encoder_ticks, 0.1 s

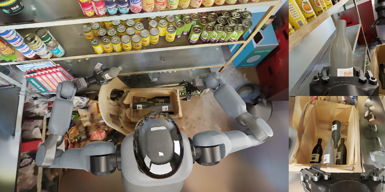R joints -43 29 -2 95 6 -6 -66, 398 -235 -295, 7 54 -84, 100 2 10, 103. L joints 50 -32 -19 -96 -26 -2 56, 513 203 -117, 44 -80 -41, -88 -30 -37, 57. Camera -9 31 951, 31 -1 -95, -9 -100 -2
1553,2382,2029,3133,2114,1977,1294,103,2616,1686,1828,960,1758,2031,2684,57

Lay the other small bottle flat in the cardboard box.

1542,2368,2041,3126,2133,2001,1294,103,2620,1685,1835,930,1766,2051,2671,16
